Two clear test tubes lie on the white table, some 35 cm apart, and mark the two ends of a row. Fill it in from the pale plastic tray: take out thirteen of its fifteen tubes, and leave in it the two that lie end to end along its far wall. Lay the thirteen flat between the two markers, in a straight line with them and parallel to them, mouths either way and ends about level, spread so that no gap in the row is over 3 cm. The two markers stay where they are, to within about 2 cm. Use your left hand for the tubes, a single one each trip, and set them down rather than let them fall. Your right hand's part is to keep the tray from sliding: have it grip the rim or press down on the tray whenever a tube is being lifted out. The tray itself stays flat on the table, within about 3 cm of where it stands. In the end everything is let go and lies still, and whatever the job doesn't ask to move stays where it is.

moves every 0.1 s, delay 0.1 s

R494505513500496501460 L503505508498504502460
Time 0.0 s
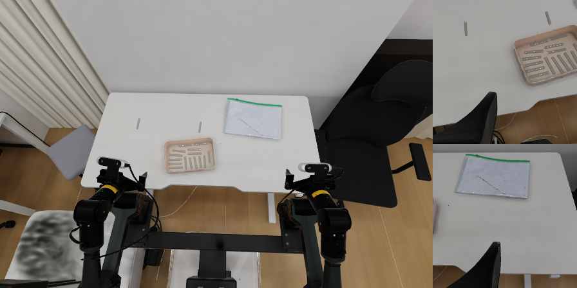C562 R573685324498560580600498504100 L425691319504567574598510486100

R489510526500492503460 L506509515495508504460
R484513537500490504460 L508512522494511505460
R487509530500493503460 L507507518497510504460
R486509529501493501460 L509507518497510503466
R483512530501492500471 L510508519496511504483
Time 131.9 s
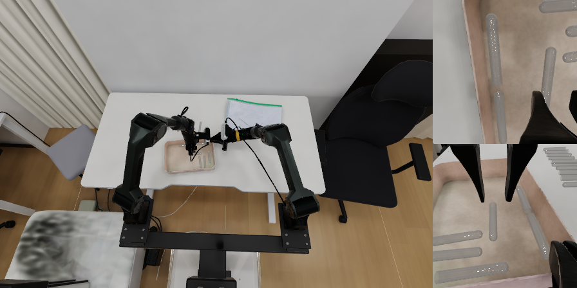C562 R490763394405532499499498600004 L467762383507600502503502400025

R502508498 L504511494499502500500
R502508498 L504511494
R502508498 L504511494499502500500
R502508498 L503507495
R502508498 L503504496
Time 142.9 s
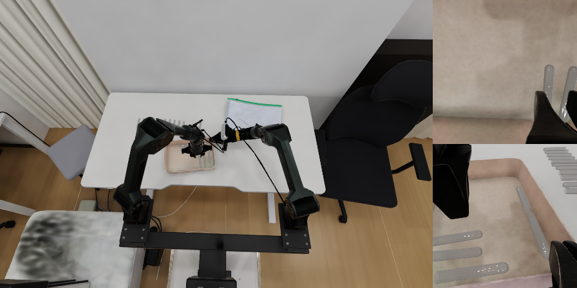C562 R490763394405532499499498600004 L478760368492600506599507514020

R502508498 L507509491
R502508498 L505511494
R502508498 L503513494
R502508498 L502513494499500501500
R502508498 L503513494
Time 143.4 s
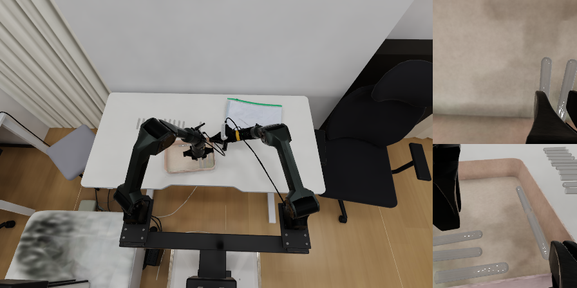C562 R490763394405532499499498600004 L479763366492600506599507515020

R502508498 L503512494
R502508498 L503509495
R502508498 L503506497
R502508498 L503504497
R502508498 L502504496
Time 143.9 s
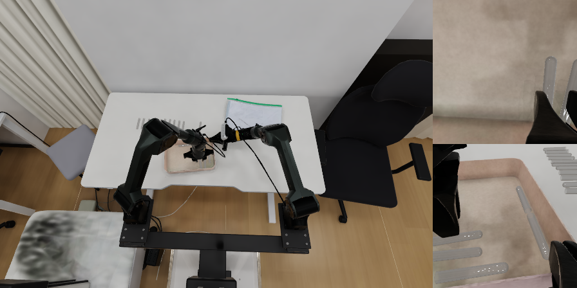C562 R490763394405532499499498600004 L479765366492600506599507515020

R502508498 L503504497
R502508498 L502504497
R502508498 L502504496
R502508498 L503504497
R502508498 L503504497
R502508498 L502504497
R502508498 L502504497
R502508498 L503504497
R502508498 L503504497
R502508498 L502504497
R502508498 L503504497
R502508498 L503504497
R502508498 L503504497
R502508498 L503503497
R502508498 L503503497
R502508498 L502503498
R502508498 L502502498
R502508498 L502502498
R502508498 L502502498
R502508498 L502502499
R502508498 L502502499
R502508498 L502502499
R502508498 L502501499
R502508498
R502508498 L501505500
R502508498 L501508500501499499500
R502508498 L501512500
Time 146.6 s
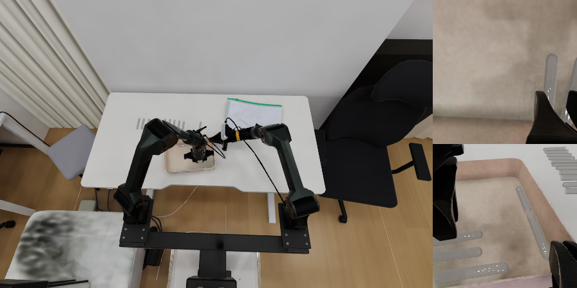C562 R490763394405532499499498600004 L479767365492600506599507515020

R502508498 L500514500
R502508498 L499514499
R502508498 L499514499
R502508498 L499509500
R502508498 L500505501
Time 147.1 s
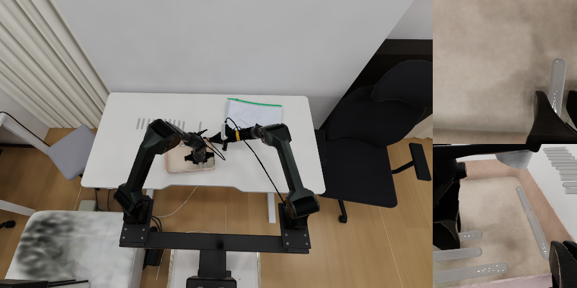C562 R490763394405532499499498600004 L479772365492600506599507515020

R502508498 L500502502501500500488
R502508498 L500501502501500500488
R502508498 L500501501500500500495
R502508498
R502508498
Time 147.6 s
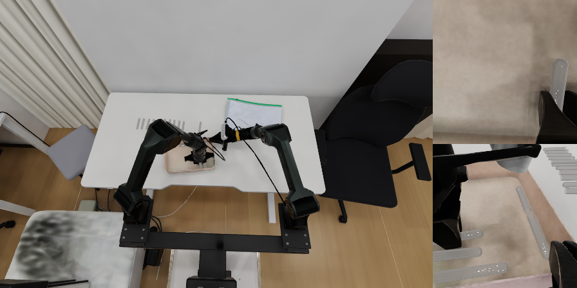C562 R490763394405532499499498600004 L479772365492599507599507515012

R502508498 L500490501
R502508498 L500479501
R502508498 L496466512500502500490
R502508498 L489459520500503500490
R502508498 L483469530499504501490
R502508498 L481479537499503501490
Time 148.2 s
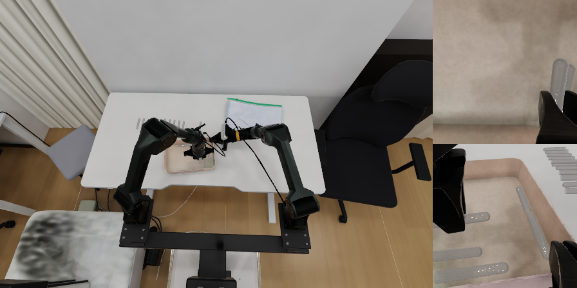C562 R490763394405532499499498600004 L478761371494599508599505511012

R502508498 L481488538499503501490
R502508498 L481493537499503501490
R502508498 L481498537498504501490
R502508498 L481500536498504501490
R502508498 L481500536498504500490
